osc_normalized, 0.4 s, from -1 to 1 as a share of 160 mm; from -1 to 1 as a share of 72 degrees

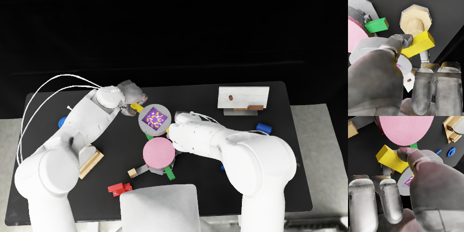R 478 -59 180, -14 28 -95, -74 61 29, 21, tips -53 -77 197, -50 -106 196, -30 -76 98, -10 -80 91, 9 -86 81. L 597 70 182, 7 0 -100, 83 -56 6, 20, tips -44 81 191, -44 110 192, -25 80 97, -5 82 92, 13 87 82. Camera 69 -34 1240, 41 -3 -91, -10 -99 -2

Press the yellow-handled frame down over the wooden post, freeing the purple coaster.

[0.095, -0.025, -0.051, -0.004, -0.003, 0.065, 1.00, 0.000, 0.000, 0.000, 0.000, 0.000, 0.000, 0.000, 0.000, 0.000, 0.000, 0.000, 0.000, 0.000, 0.000, 0.000, 0.025, 0.028, -0.049, -0.003, -0.001, 0.061, 1.00, 0.000, 0.000, 0.000, 0.000, 0.000, 0.000, 0.000, 0.000, 0.000, 0.000, 0.000, 0.000, 0.000, 0.000, 0.000]
